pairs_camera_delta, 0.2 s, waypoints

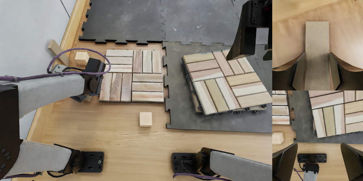R 279 -89 310, 1 -7 100, 100 1 -1, 87. L -276 1 585, -77 -4 64, 36 -85 37, 47. Camera 560, -1 -40 -92

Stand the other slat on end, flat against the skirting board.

R: position x=+0 y=+0 z=+0 rotation rx=+0.0 ry=+0.0 rz=+0.1 | L: position x=+1 y=-1 z=-1 rotation rx=+0.5 ry=-0.1 rz=-0.4 grip=-44
